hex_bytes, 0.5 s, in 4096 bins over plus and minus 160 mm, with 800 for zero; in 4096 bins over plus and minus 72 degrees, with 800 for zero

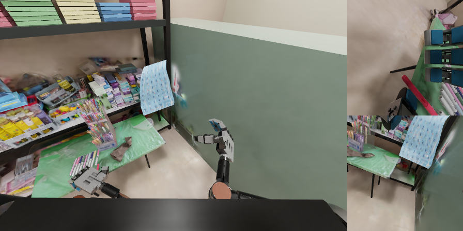R 169 536 404, -72 57 40, -67 -40 -63, 140, tips -102 -33 150, -162 -198 129, -134 -218 126, -104 -235 124. L -510 824 265, -31 94 -11, -93 -33 -14, 28, tips -100 68 134, -95 109 132, -68 122 129, -39 133 121. Base. Camera 857, 0 69 73, 100 -1 0

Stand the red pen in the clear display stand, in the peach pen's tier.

8127F581080080080000E8008008008008008008008008008008008007DE7EF892800800800CD5800800800800800800800800800800800800800800800
